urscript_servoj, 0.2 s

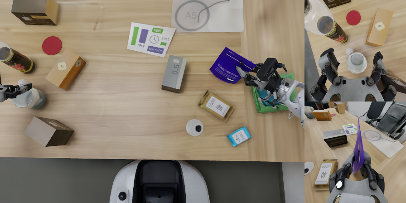R joints -31 -40 17 -47 -49 -47 -30, 569 -293 136, 58 78 -26, 81 -58 5, 7. L joints 15 -13 3 -73 8 -17 -21, 509 527 154, 64 -14 -76, -27 -96 -5, 107. Camera 314 -8 866, 17 4 -98, 1 -100 -4
servoj([-0.5442, -0.6920, 0.2891, -0.8275, -0.8507, -0.8155, -0.5270]) # right
rq_move(239) # right
servoj([0.2534, -0.2337, 0.0512, -1.2824, 0.1376, -0.3009, -0.3702]) # left
rq_move(28) # left

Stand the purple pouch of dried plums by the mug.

servoj([-0.5368, -0.6367, 0.3065, -0.9222, -0.7929, -0.8074, -0.4523]) # right
rq_move(255) # right
rq_move(26) # left
